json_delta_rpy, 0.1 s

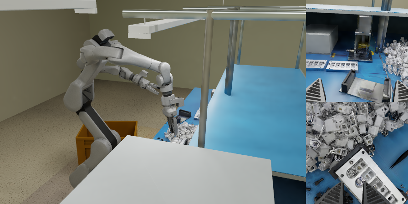R 590 -214 106, 19 0 -98, 70 -70 14, 31. L 337 260 199, 93 0 -36, 1 -100 2, 119. Camera 993 -1658 848, -33 88 -34, 94 35 0

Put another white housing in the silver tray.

{"right": {"position": {"x": -4.0, "y": 4.0, "z": -0.1}, "rotation": {"roll": 2.3, "pitch": 0.7, "yaw": -3.3}}}
